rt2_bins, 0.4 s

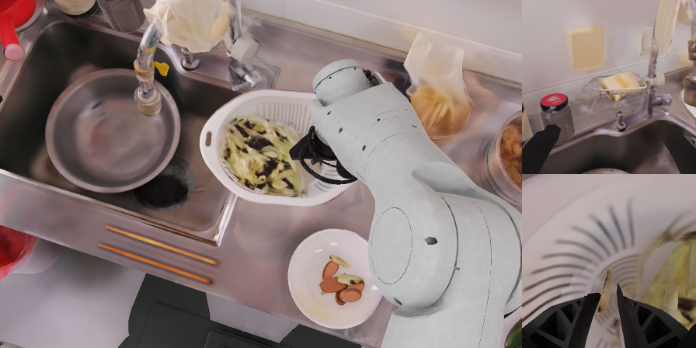R 482 -54 73, -1 0 -100, -62 79 0, 19. L 365 499 281, 83 -49 -26, -51 -86 -1, 82. Camera 173 -25 937, 27 9 -96, 31 -95 0

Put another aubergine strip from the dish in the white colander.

0 83 110 176 128 127 171 195 128 128 128 128 128 128 0
